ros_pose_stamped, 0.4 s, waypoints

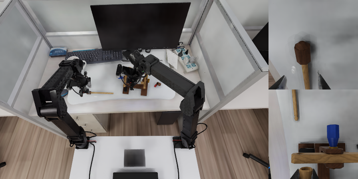R 318 37 133, 12 50 -86, 99 -13 7, 16. L 307 287 50, 0 -15 -99, 100 0 0, 41. Camera -140 -10 833, 50 1 -87, 0 -100 -1
right_pose: {position: {x: 0.3184, y: 0.0369, z: 0.1330}, orientation: {x: -0.718, y: -0.643, z: -0.220, w: 0.149}}
right_gripper: {position: 0.0158}
left_pose: {position: {x: 0.3075, y: 0.2872, z: 0.0498}, orientation: {x: 0.704, y: 0.706, z: -0.056, w: 0.053}}
left_gripper: {position: 0.0414}

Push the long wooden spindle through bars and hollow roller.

right_pose: {position: {x: 0.3184, y: 0.0369, z: 0.1330}, orientation: {x: -0.718, y: -0.643, z: -0.221, w: 0.150}}
right_gripper: {position: 0.0009}
left_pose: {position: {x: 0.3093, y: 0.3225, z: 0.0569}, orientation: {x: 0.691, y: 0.679, z: -0.176, w: 0.175}}
left_gripper: {position: 0.0423}
